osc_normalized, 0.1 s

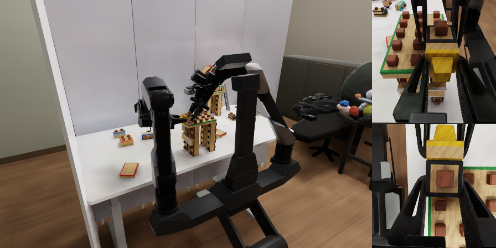R 197 101 210, 2 61 -79, 100 -4 0, 31. L 199 143 209, -5 -99 -15, -100 5 -1, 30. Camera -638 602 613, 79 -45 -41, -49 -87 0

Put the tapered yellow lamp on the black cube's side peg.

[0.000, 0.000, 0.000, 0.000, 0.000, 0.000, 1.00, -0.004, -0.005, 0.004, -0.003, 0.001, -0.004, 1.00]
